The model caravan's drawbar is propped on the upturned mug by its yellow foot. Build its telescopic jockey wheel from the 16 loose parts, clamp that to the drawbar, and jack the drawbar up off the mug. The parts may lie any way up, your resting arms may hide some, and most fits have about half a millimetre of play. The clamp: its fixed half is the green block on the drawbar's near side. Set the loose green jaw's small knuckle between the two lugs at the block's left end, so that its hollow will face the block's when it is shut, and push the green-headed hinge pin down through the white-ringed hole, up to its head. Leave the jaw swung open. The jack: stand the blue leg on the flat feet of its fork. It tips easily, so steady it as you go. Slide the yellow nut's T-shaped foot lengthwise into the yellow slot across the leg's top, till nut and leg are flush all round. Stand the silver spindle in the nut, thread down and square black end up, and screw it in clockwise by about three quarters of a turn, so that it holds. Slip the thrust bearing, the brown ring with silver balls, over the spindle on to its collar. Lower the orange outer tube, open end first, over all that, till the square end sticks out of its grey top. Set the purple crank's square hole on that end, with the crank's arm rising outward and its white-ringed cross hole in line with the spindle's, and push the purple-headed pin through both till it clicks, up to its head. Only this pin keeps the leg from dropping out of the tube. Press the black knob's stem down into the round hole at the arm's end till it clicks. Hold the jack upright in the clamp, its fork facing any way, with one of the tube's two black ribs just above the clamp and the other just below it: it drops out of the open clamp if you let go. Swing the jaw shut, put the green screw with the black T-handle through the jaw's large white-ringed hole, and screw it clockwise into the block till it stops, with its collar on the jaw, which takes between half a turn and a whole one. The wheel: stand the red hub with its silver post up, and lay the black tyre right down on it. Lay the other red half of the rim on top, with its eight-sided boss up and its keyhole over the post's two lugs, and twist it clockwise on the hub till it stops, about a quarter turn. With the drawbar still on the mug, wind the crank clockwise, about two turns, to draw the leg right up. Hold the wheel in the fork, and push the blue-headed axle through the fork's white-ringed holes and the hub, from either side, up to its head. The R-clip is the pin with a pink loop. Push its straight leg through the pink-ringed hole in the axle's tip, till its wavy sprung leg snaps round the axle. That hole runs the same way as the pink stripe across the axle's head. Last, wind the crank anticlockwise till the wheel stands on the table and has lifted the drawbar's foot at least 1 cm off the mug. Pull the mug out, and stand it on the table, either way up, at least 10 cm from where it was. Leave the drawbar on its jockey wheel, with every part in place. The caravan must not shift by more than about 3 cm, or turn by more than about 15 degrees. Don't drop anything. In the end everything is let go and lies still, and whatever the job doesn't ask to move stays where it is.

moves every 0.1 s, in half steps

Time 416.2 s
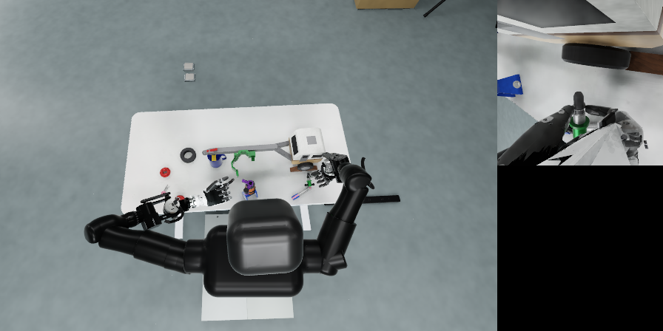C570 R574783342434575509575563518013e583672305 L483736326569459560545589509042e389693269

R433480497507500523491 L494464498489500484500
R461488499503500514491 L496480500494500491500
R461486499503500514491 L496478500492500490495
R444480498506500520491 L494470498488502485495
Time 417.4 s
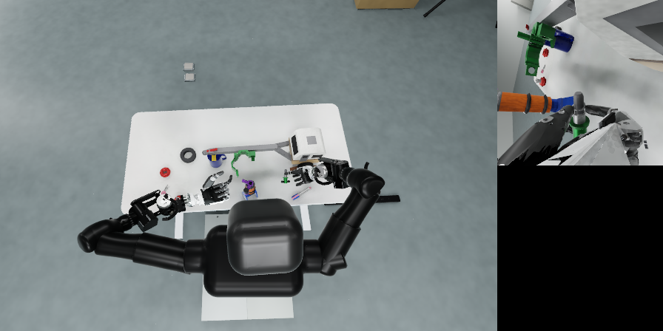C570 R544769342412544516547583530013e587667300 L482721325558456568568572489038e388689264

R450448508512500522491 L502466501488504485500
R471468505508500514491 L500478500492502490500
R473466504509500513491 L502480501492500490500
R464452508511502516491 L505474503488502485500
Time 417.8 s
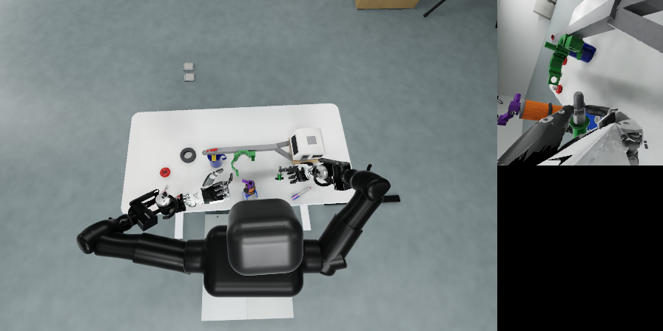C570 R538762343408534518539586535013e589666298 L482716325555456571574566484037e388688263

R456440510513500520491 L508470503487504482500
R475464505509500513491 L506482502494502491500
R479462503509500513491e520498484 L509484501494502491500
R471448505511500516491e525496480 L511478502488504485500
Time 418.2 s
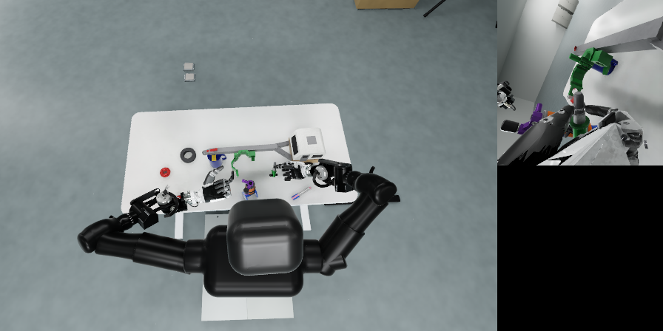C570 R530751344404520520527587542013e592664295 L483711326551456574580555477037e388688264

R466436509513502520491 L514474500486506484500
R482462505509500513491 L510484499494504491500
R483460504509500513491 L513488499492504490500
R475446505511500516491 L517484499488506485500
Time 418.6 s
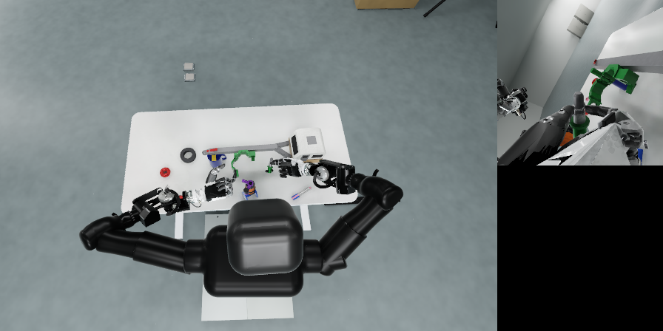C570 R526743345403510522520586547013e595663292 L485708326549457576584547472037e388689266

R466432505513498520491 L521482497487506482500
R482460503509500513491 L514488497492504490500
R486458500509500513491 L514492497492506490500
R480444502511498516491 L518490497490506486500
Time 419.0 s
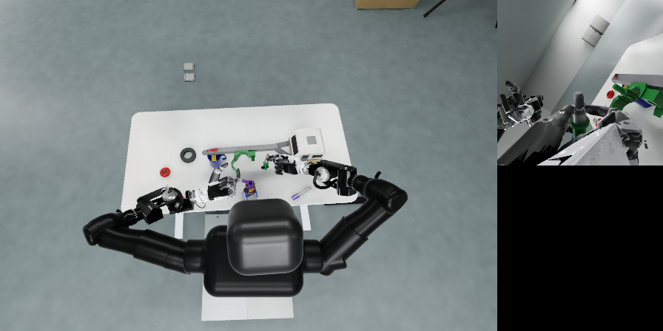C570 R521731346402496521508583555013e597662290 L489705326548458577587535465037e389691270

R475430503513498520491 L521490497486506484500
R486458503507500512491 L514494497492504490500e500522507
R488458500507498512491 L517500496492504490500e501530510
R482442498511498516491 L520510498484504488500
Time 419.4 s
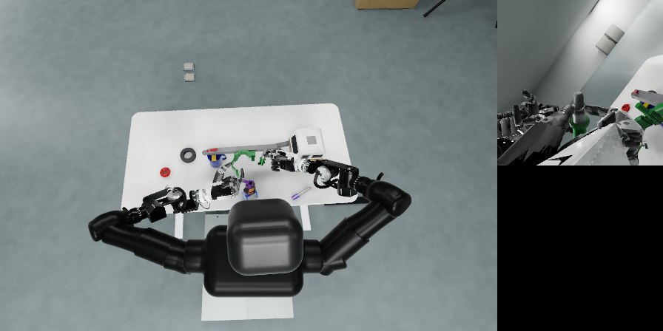C570 R517721346403484519499580560013e598662288 L492704326546459579589525461037e390696273

R479428499513498520491e519506486 L527510496484506485500
R489458498509498513491e515508491 L517504496492504490500
R496462500507498512491 L518510497491504492500
R489444495508498517491 L523516501488504490500
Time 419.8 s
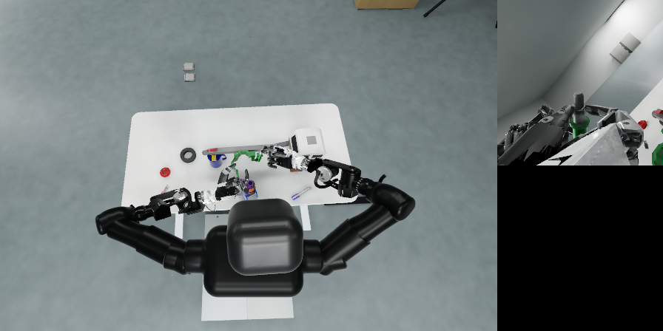C570 R514710345405473516489575566013e601662286 L496705325545462580589514457037e392701277

R486434496511498519491 L526518500487506487500e513550520
R490458496509498513491 L519514500491504492500e507542507
R493466496505498510491 L511508505
R494466494505498510491 L508500510
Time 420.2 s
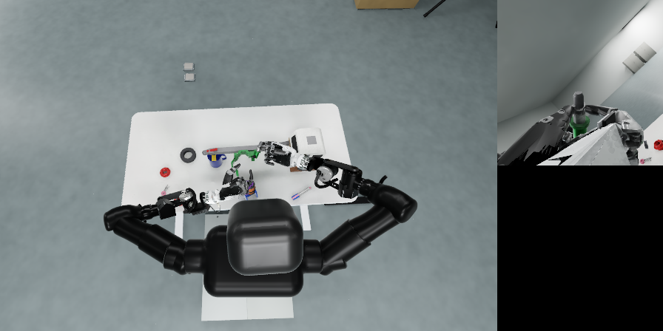C570 R512701344408463512482569570013e602662284 L500706326545464581589508454037e393707280

R495466497506498509491 L507498512
R497472498505498508491 L507496507
R497476498505498508491 L506496506e502516497
R500480500504500505491 L504498505e500520496
